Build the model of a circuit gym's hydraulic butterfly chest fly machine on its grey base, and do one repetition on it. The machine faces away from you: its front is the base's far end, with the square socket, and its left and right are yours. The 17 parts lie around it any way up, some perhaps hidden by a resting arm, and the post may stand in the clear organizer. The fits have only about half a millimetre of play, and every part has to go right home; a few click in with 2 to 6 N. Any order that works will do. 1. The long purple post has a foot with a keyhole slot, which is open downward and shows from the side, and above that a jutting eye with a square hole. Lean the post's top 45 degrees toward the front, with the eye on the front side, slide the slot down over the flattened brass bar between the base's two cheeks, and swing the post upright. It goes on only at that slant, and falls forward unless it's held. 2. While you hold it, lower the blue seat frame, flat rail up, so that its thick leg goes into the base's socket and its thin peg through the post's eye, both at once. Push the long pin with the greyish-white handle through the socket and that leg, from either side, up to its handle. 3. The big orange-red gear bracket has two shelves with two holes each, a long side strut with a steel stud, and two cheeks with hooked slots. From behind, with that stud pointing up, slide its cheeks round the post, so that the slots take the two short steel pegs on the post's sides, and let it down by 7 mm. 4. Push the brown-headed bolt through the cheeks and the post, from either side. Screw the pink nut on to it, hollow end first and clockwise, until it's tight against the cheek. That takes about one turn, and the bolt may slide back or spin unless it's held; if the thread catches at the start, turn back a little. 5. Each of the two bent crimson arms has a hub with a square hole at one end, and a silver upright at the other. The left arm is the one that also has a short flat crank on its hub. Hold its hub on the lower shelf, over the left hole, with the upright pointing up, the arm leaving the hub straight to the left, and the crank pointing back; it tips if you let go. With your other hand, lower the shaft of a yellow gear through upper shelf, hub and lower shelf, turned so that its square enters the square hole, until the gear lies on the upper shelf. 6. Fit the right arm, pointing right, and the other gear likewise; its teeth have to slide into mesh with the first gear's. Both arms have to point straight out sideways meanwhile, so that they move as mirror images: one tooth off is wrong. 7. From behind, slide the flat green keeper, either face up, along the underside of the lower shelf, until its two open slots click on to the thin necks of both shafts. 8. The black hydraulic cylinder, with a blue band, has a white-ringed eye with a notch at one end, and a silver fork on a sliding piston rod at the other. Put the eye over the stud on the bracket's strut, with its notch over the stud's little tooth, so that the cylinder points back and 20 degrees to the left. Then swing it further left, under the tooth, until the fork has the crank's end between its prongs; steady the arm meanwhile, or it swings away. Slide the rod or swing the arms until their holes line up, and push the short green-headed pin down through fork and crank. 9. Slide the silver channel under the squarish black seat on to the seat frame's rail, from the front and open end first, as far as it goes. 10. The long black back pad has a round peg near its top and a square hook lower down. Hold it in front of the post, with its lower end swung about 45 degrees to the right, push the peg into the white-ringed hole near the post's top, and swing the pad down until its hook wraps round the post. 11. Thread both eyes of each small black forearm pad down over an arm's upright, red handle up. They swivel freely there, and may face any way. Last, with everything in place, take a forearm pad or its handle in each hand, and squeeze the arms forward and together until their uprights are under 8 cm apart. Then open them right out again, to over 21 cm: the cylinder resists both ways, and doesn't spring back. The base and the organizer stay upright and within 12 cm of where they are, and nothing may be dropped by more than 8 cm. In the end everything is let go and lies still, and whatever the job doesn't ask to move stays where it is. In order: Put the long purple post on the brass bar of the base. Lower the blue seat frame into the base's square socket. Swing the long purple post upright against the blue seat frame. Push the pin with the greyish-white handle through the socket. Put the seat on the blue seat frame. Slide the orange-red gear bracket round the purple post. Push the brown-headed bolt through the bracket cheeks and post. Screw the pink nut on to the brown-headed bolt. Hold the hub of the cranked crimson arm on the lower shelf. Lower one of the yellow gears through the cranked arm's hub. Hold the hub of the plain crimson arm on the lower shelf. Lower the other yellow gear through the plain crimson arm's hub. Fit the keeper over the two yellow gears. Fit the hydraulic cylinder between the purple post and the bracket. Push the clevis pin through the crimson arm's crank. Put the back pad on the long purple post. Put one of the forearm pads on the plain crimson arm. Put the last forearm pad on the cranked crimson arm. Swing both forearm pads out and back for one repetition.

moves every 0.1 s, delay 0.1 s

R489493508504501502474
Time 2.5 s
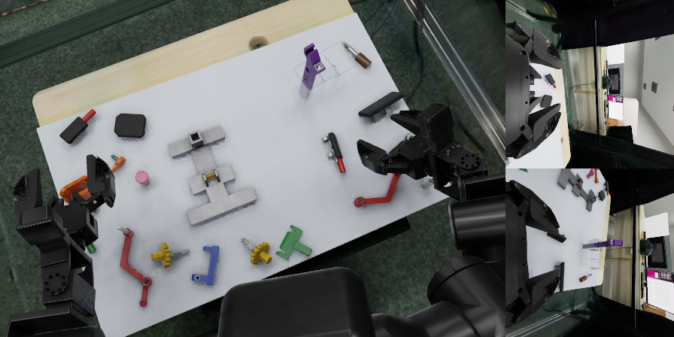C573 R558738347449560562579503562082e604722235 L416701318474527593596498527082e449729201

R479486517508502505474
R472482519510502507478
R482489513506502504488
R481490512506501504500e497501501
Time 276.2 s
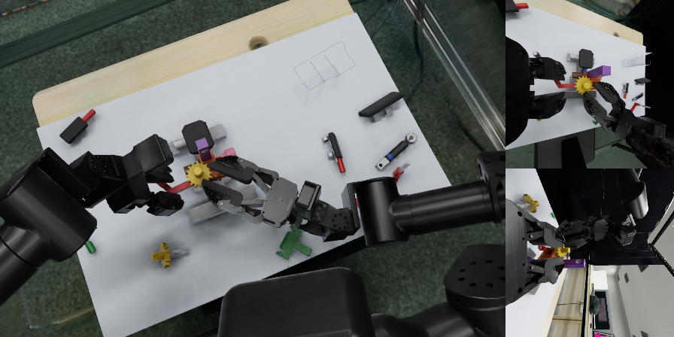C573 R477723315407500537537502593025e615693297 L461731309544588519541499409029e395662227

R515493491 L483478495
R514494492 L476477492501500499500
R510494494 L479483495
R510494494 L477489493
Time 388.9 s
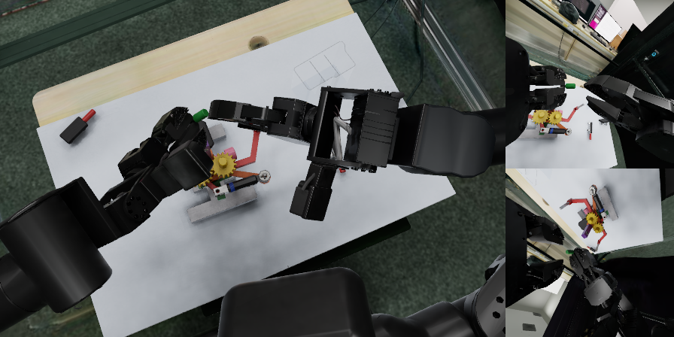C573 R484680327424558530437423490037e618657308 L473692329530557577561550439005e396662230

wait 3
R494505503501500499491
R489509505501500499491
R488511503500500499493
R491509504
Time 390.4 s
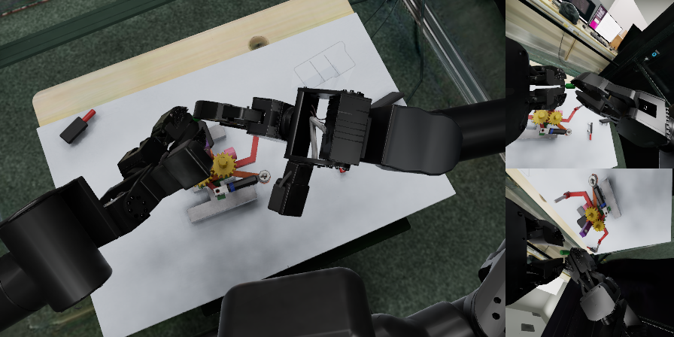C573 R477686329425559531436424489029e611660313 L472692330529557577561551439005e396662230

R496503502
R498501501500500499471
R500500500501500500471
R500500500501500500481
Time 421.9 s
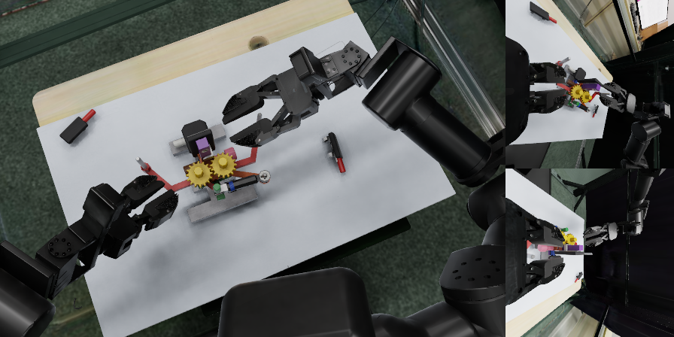C573 R486715334415540466461494592035e605700299 L461721308549560563578501438014e393665194

R512493498512495498507 L534483507501494499500
R514493497512495498500 L535483507501494499500
R514493498511495498500 L534484507501494500500
R517494497512494498500 L534483507502494500500e507521538
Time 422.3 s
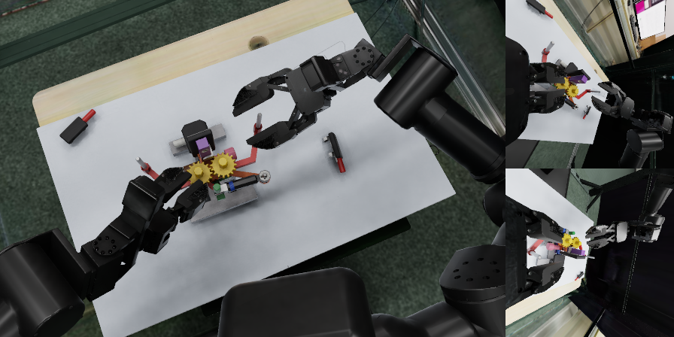C573 R491712333418548468454480587048e610696299 L473715311541560568585501447014e393669206

R519496498513493498500 L535483507502494499500e511523541
R516497498510495498500 L530487505501495498500
R518498498511494497500 L519492503
R525498497515491496500 L511495502500499500500
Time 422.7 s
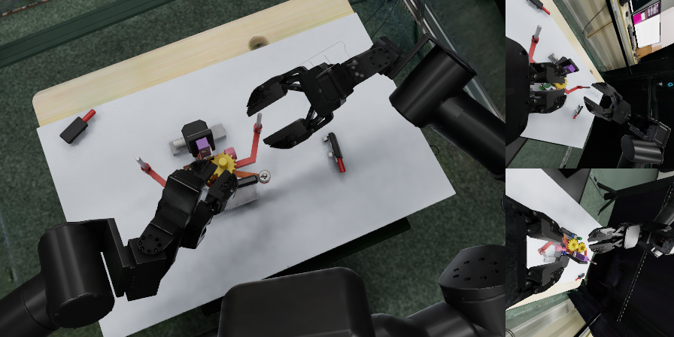C573 R499711333423556470446467578048e615691298 L485710314536559573589502455014e396676219

R529500497516490496500 L504497502
R529502496515490496500 L502499501
R529505496514490496500
R530506497514489496500
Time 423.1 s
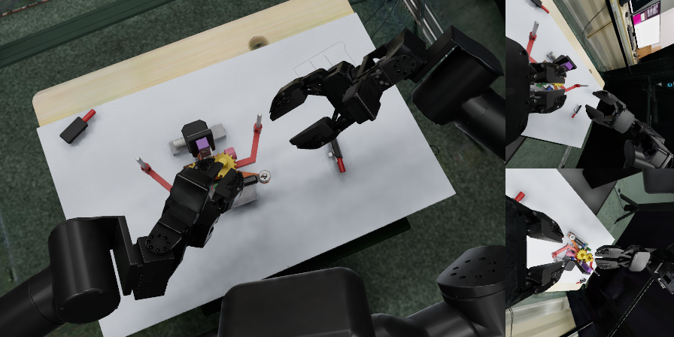C573 R511711332430567474434455560048e622684296 L487709314535559573590502456014e397677222

R531510497514489496500
R532513498513489495500
R531516498513489495500
R530517499513488495500
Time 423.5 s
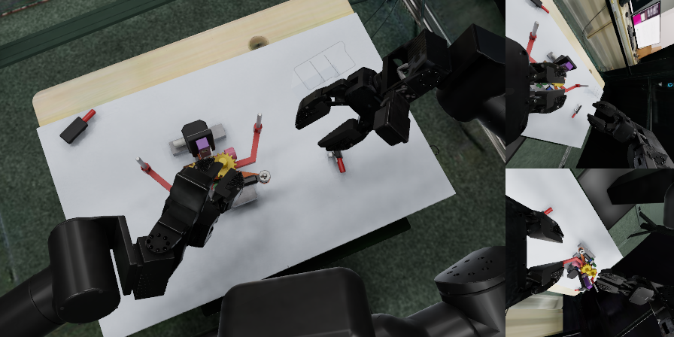C573 R524715330439576477423449537048e629677293 L487709314535559573590502456014e397677222

R529520498512488495500
R528522498511488495500
R517514498506493497500
R515516499506493497500
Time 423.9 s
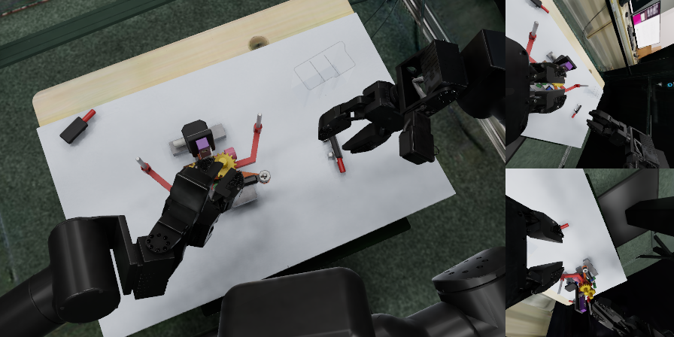C573 R535723330448583481415450515048e632673290 L487709314535559573590502456014e397677222

R520523499509489496500
R515518498505493497500
R513519498505493497500
R515524499507490496500
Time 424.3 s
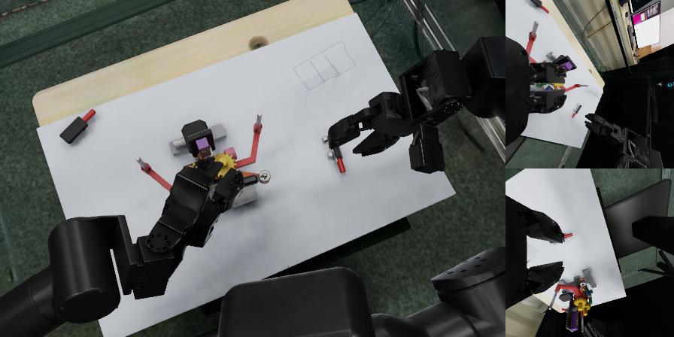C573 R542731329454588484411454499048e632673290 L487709314535559573590502456014e397677222

R513523498505492497500
R508519499504494498500
R506516499503495498500
R504513499503496498500
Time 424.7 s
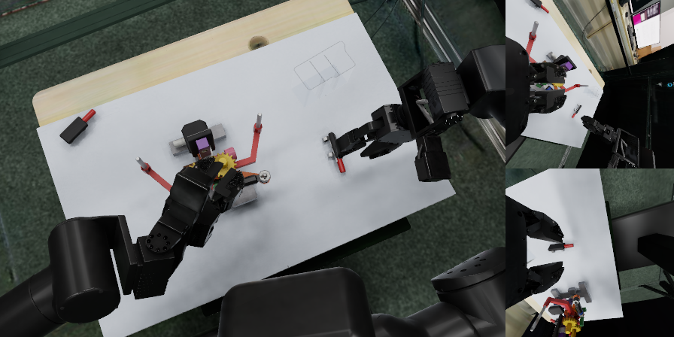C573 R547740329460591487410459485048e632675289 L487709314535559573590502456014e397677222

R503510499502496499500
R502508498501497500500
R502507500501498499500
R502506499501498499500
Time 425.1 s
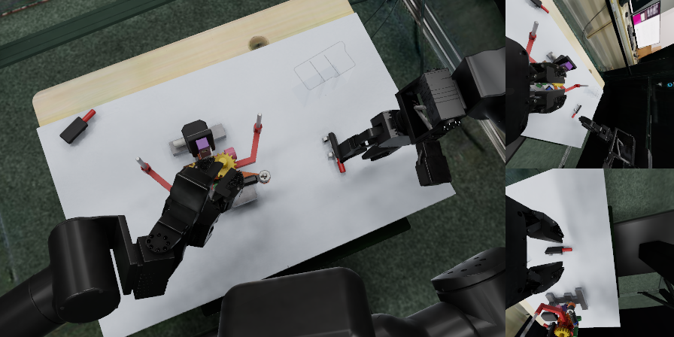C573 R549744329463592487410461480048e631677289 L487709314535559573590502456014e397677222

R501505499501498500500
R501505500501498500500
R501505500501498499500
R500504500e500498501
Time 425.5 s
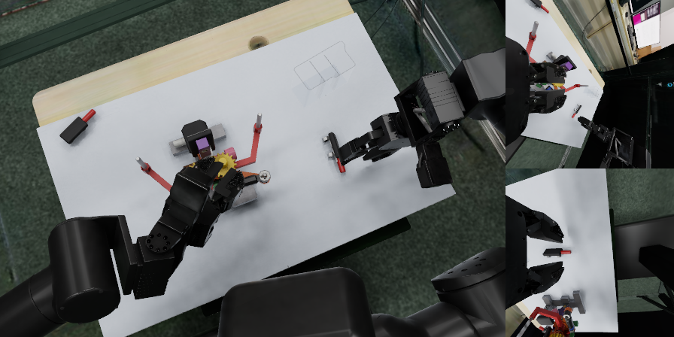C573 R550746329464593488410462476048e630679289 L487709314535559573590502456014e397677222

R500502500e501497500
hold
hold
hold
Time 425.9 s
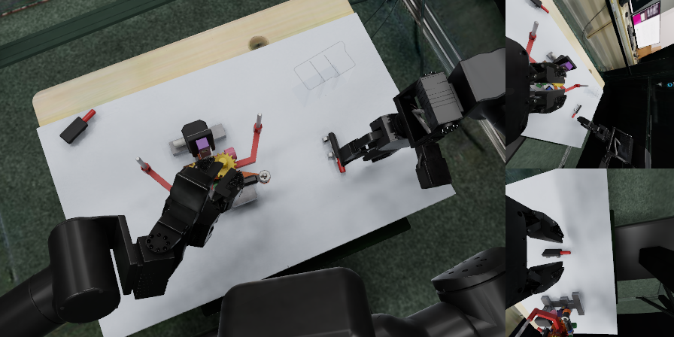C573 R550747329465593488411463475048e630678290 L487709314535559573590502456014e397677222

R496508499501500500478
R493515499501500500478
R492515496500500501484
R494512497499500501494
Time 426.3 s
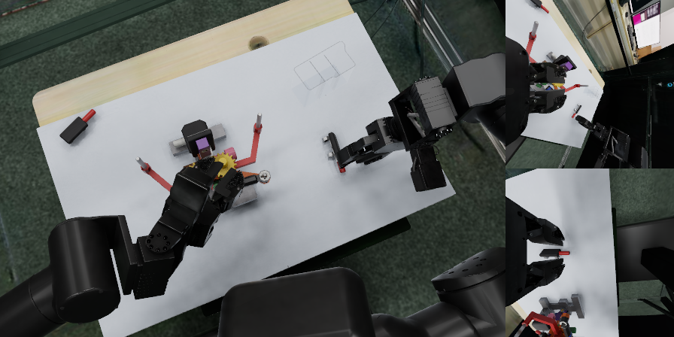C573 R549751329465593489410463475030e629681289 L487709314535559573590502456014e397677222

R495509498
R496508499
R497506499
R498503499
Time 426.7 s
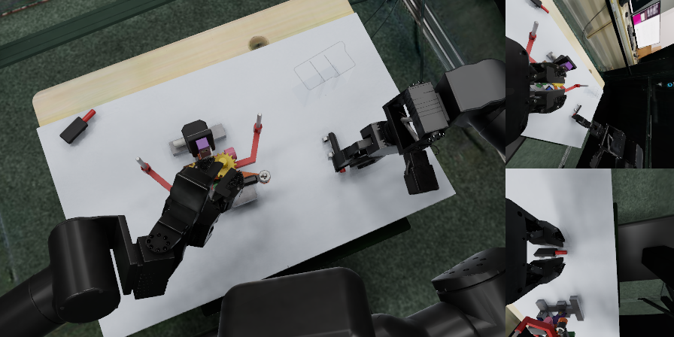C573 R547754328464593488411463475027e628684289 L487709314535559573590502456014e397677222

R498503499
R498505499
R498506499
R498505499
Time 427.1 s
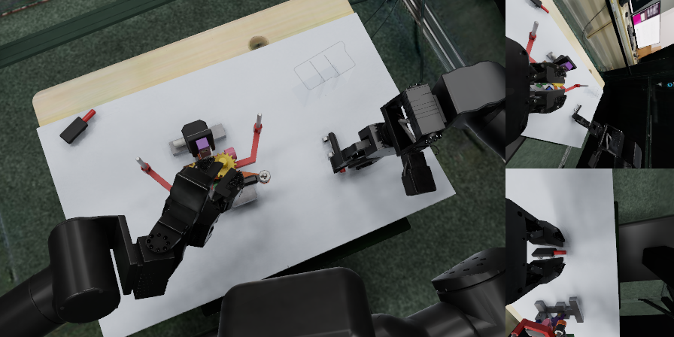C573 R547756328465593488411463475027e627685289 L487709314535559573590502456014e397677222

R498503498500500500473
R499502499500500500473
R499501499500500500483
R499500500500500500490
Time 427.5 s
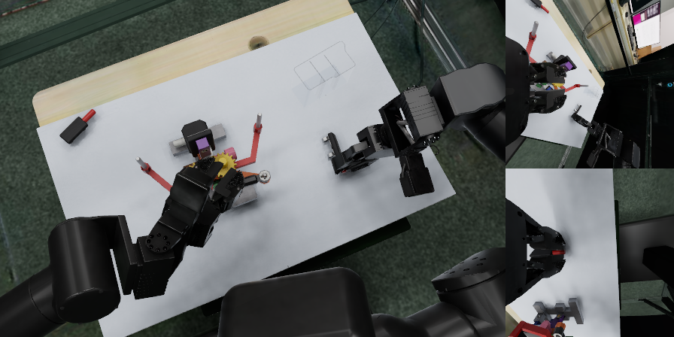C573 R546757328465593488410463475012e627686289 L487709314535559573590502456014e397677222

R499500500500500500490
R499500499500500500490
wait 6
R500483500
R500465500
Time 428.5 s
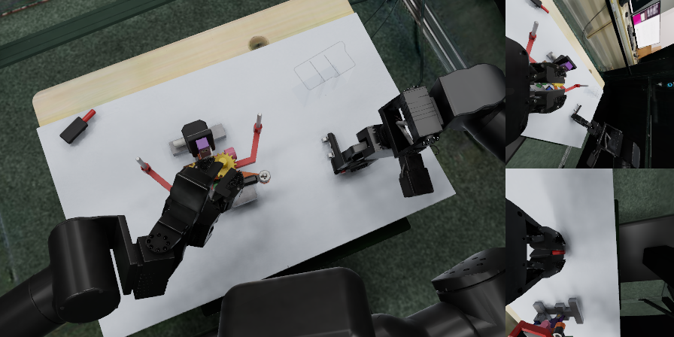C573 R546756327465593488410463476012e627685289 L487709314535559573590502456014e397677222

R497465505496504504490
R494473506491509508490
R495479508488512508490
R493478509488512508490
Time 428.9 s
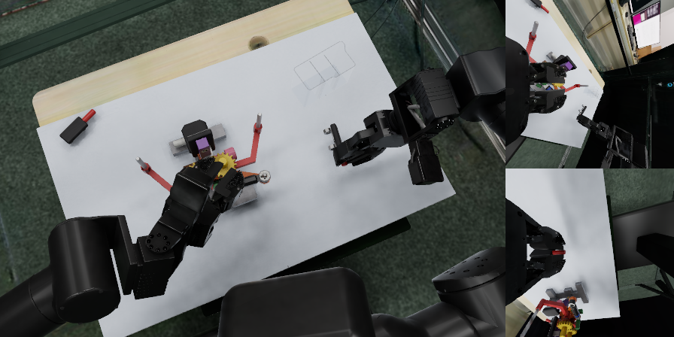C573 R544743328456588482412454487012e629680290 L487709314535559573590502456014e397677222

R492478510487511507490
R492477510487511507490
R489478510487511507490
R489478509486510507490
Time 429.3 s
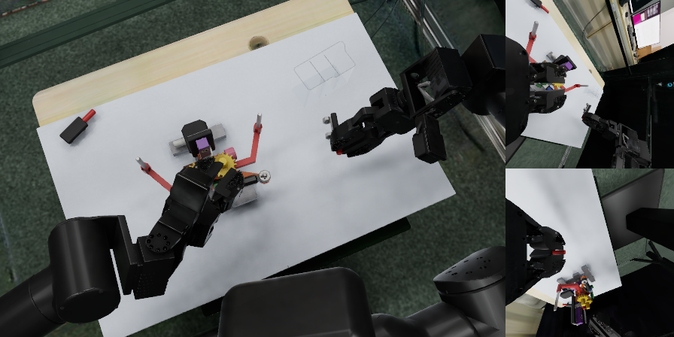C573 R540732331443578474418444512012e629679292 L487709314535559573590502456014e397677222

R487478510485509507490
R487478510485509506490
R486477510485508506490
R486477510484508506490
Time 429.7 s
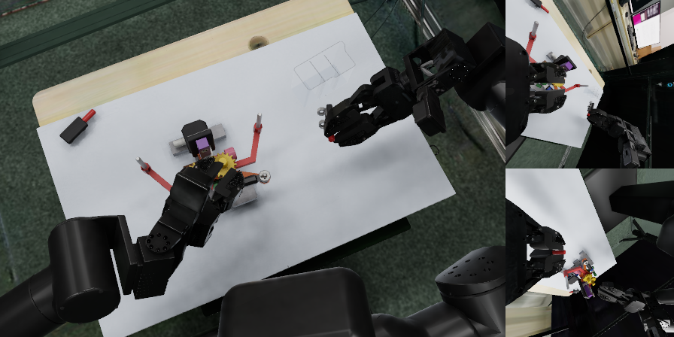C573 R534722334432565465427442535012e626681294 L487709314535559573590502456014e397677222

R484478509484507506490
R484479509484506505490
R482478509483506505490
R482478509483506505490e492501508
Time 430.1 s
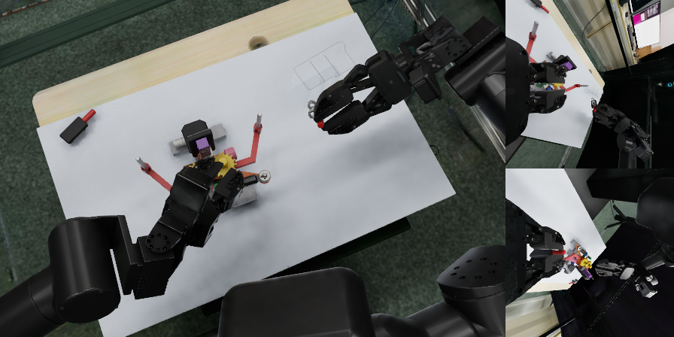C573 R527712337424549458436448557012e623683296 L487709314535559573590502456014e397677222

R482479507483505505490e492501508
R482480507483505504490
R482480506482504504490
R482480506482503505490
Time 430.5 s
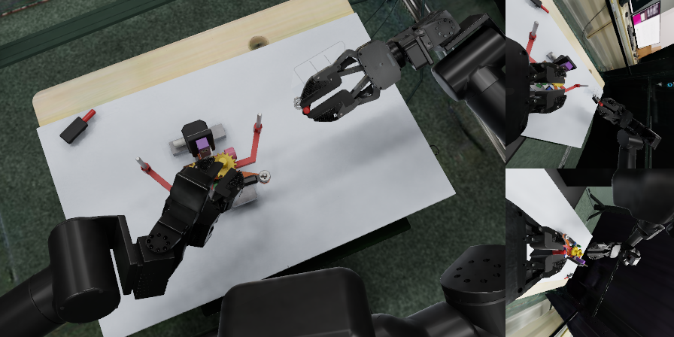C573 R520703340417532453444462573012e619685299 L487709314535559573590502456014e397677222

R481481505482502505490
R481482504482501504490
R481482503482501504490
R481483503482501504490
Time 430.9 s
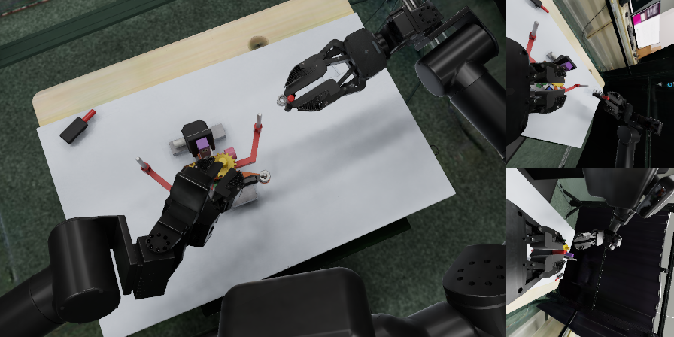C573 R512695342415513449448480583012e614688302 L487709314535559573590502456014e397677222

R481485501482500503490
R481485500482499503490
R489495501490499502490
R497505501
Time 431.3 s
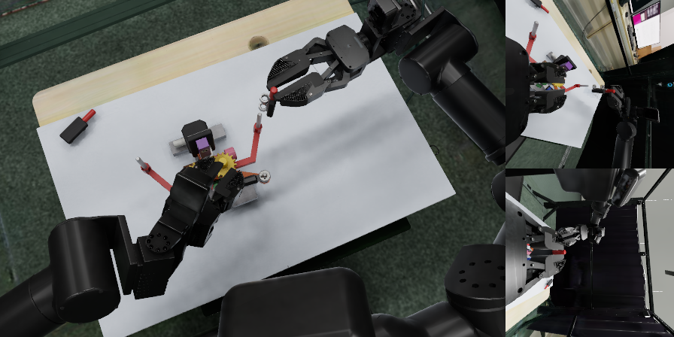C573 R505689341415496448448499585012e609690304 L487709314535559573590502456014e397677222

R500507502
R499506501
R499506500
R500506500
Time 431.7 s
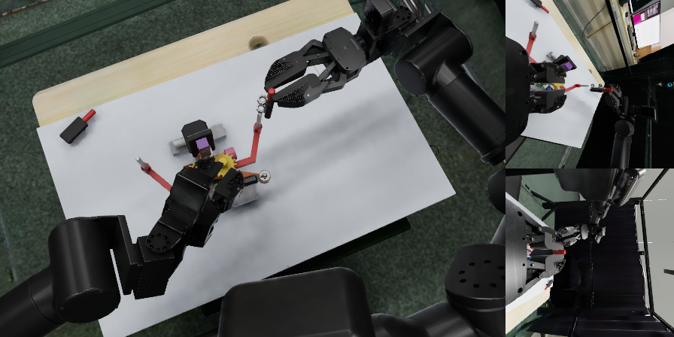C573 R504691342415495448447500585011e608691304 L487709314535559573590502456014e397677222

R500505500
R499504501
R499502501
hold
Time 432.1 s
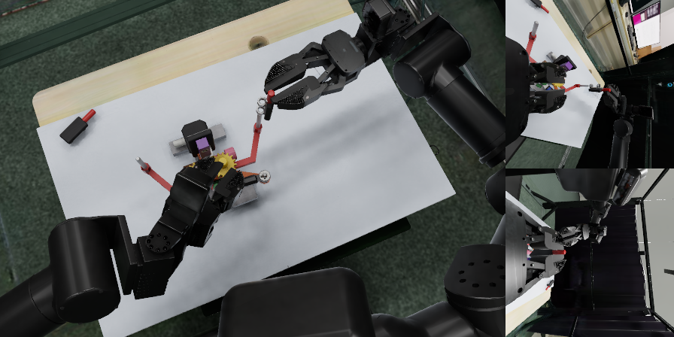C573 R504693342415495448447500585011e608692304 L487709314535559573590502456014e397677222

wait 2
R500503500
R499506499498500500490
R499505499
R499505500
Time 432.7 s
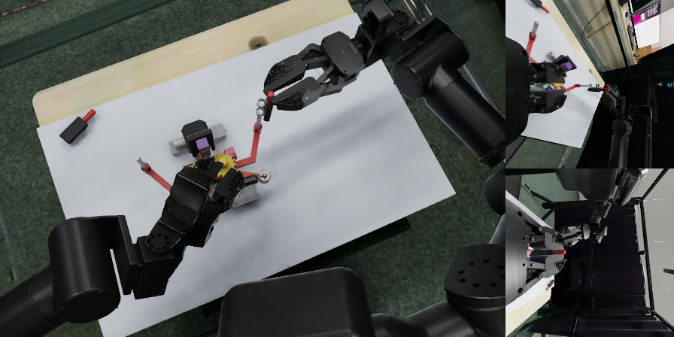C573 R504694341415494448448501585011e607692304 L487709314535559573590502456014e397677222

R500504500
R500505500
R500506500
R500506500
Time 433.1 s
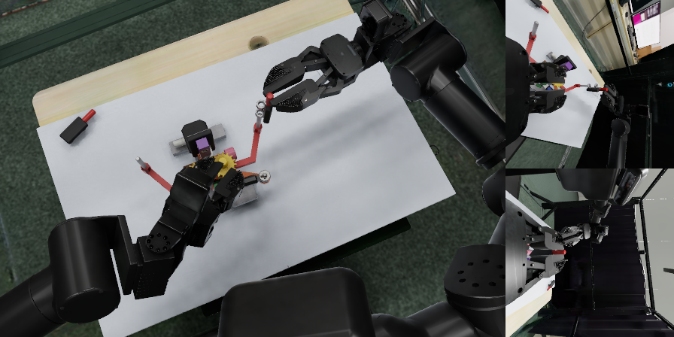C573 R504696342415494448447501585011e607693304 L487709314535559573590502456014e397677222

R500506500
R500504500
hold
hold
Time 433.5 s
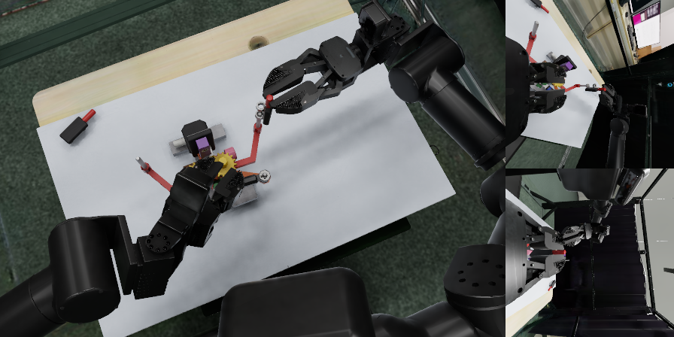C573 R504697342415494448448502585011e606694303 L487709314535559573590502456014e397677222

hold
R500506500
R499512500499501499490
R499510500
R499509500
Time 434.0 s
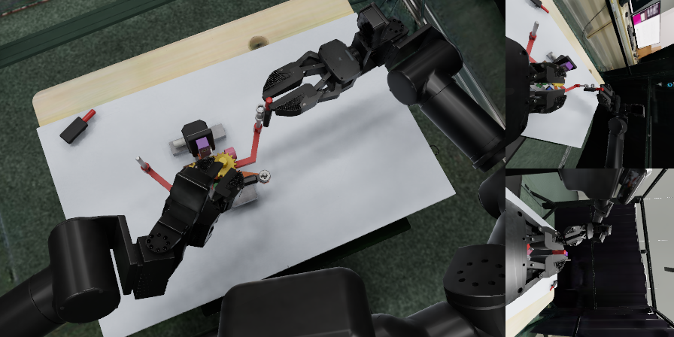C573 R503700341415494448448503585011e606695303 L487709314535559573590502456014e397677222

R499509501
R499509500
R500506501
R500504500
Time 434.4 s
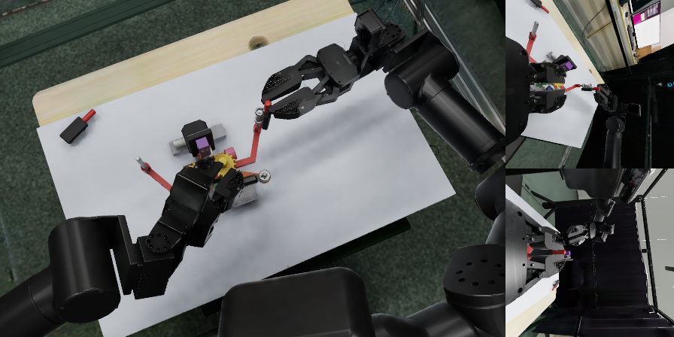C573 R503703342415494448448503586011e605696303 L487709314535559573590502456014e397677222

R500504500
R500505500
R500505500
R500505500
